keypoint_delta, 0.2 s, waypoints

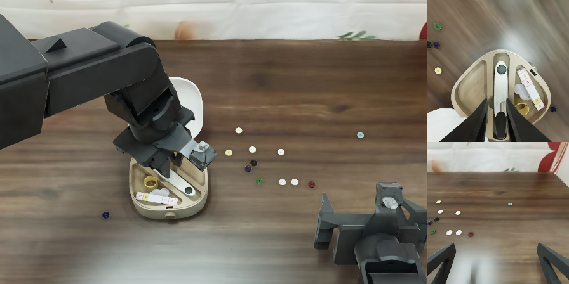R 210 705 334, -1 39 92, 100 0 1, 99. L -65 707 392, 18 97 -13, -64 2 -77, 22. Camera 770, 0 85 52, 100 0 0

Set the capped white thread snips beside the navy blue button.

R500500500500500500500500500 L497512498496499493501501500
